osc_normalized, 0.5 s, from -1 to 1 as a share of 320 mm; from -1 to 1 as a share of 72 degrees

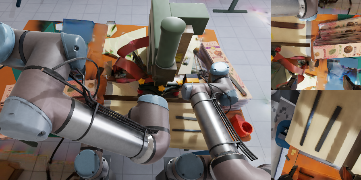R 337 -420 180, -9 -22 -97, 93 33 -16, 88. L 258 293 561, 47 2 -88, -2 100 1, 88. Camera -124 19 1043, 54 0 -84, 2 -100 1

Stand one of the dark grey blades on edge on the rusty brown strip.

[-0.053, -0.027, -0.249, 0.099, -0.067, -0.188, -1.00, 0.000, 0.000, 0.000, 0.000, 0.000, 0.000, -1.00]
